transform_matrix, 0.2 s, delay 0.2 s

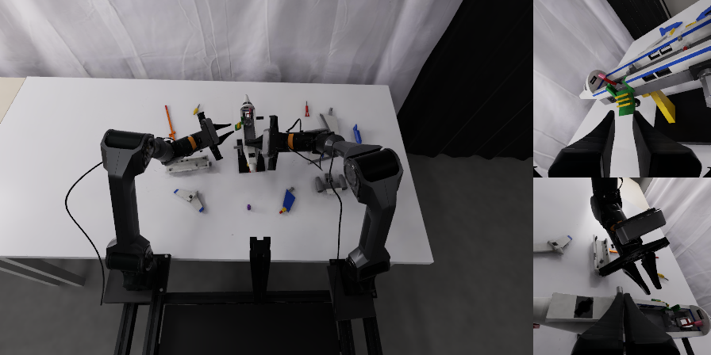R 363 9 153, 22 89 -40, 89 -2 45, 0. L 458 94 100, 60 -78 -18, -68 -38 -63, 19. Camera -191 -29 918, 49 -1 -87, 2 -100 2
right matrix: -0.396 0.891 0.221 0.363 0.460 -0.015 0.888 0.009 0.794 0.453 -0.404 0.153; gripper: 0.000
left matrix: -0.422 -0.683 0.596 0.458 -0.495 -0.377 -0.783 0.094 0.759 -0.625 -0.179 0.100; gripper: 0.019

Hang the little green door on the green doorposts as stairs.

right matrix: -0.396 0.891 0.224 0.363 0.466 -0.015 0.884 0.008 0.791 0.454 -0.410 0.151
left matrix: -0.447 -0.673 0.589 0.452 -0.480 -0.376 -0.793 0.103 0.755 -0.637 -0.155 0.112
